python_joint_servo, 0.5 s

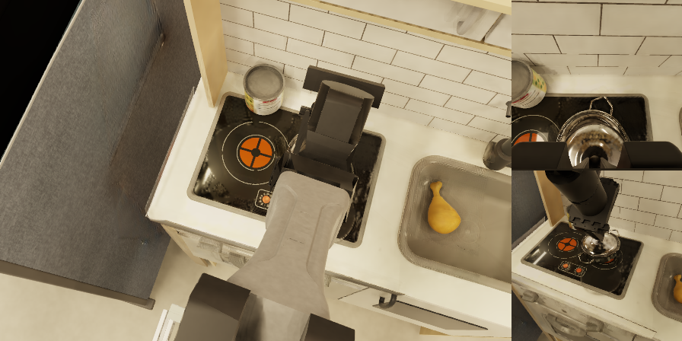R joints -3 103 54 -4 -2 -3, 397 -19 136, 60 -1 -80, 0 -100 1, 11. Camera 149 -3 819, 29 10 -95, 30 -96 -1
arm.servo_j([-0.053, 1.794, 0.950, -0.078, -0.028, -0.045])
arm.gripper.move(0.011)

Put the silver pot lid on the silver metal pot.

arm.servo_j([-0.052, 1.822, 0.952, -0.016, -0.032, -0.040])
arm.gripper.move(0.006)
